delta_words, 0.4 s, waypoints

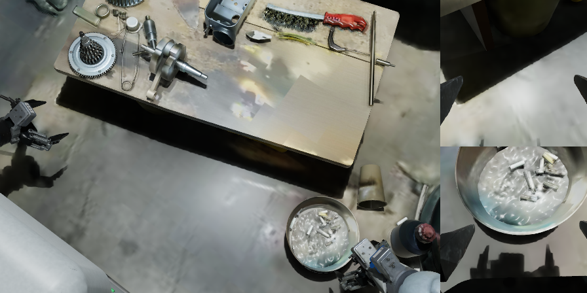R 315 1357 100, -27 91 32, 75 0 66, 101. L -402 1281 432, 59 67 45, 61 -1 -79, 101. Camera 1476, 0 96 27, 100 0 0

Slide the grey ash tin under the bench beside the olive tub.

R right 8 down 3 near 5 tipnear 1 ccw 1 L left 8 up 1 away 2 tipaway 0
